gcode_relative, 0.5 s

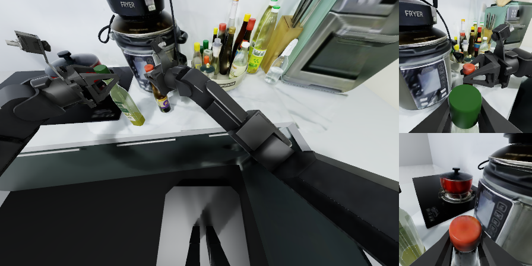R 593 198 190, 47 87 -13, 88 -47 2, 29. L 516 273 232, 73 -68 -10, -68 -73 0, 28. Base. Camera 220 27 424, 50 0 -87, 0 -100 0

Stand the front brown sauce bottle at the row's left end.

T1 G91 G1 X0.0 Y-0.5 Z-9.8 A0.3 B0.0 C-0.2 S0.0
T2 G91 G1 X0.0 Y0.0 Z0.0 A0.0 B0.0 C0.0 S0.0
